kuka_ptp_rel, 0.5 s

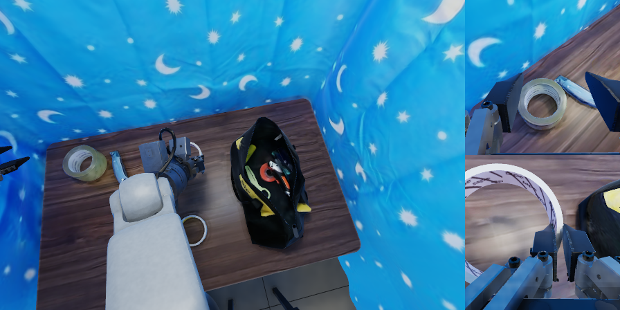R joints -105 -78 59 89 159 -25 32, 664 -154 146, 57 -15 -81, 14 -95 28, 9. L joints 99 21 -81 -106 -113 41 -9, 590 272 267, 72 -31 -62, -39 -92 0, 60. Camera 454 -267 758, 34 3 -94, 9 -100 0

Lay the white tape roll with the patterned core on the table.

R: PTP_REL {A1 -15.02, A2 -6.01, A3 9.08, A4 -7.12, A5 -2.15, A6 3.09, A7 9.92}
R: GRIP(0.0)
L: GRIP(59.9)
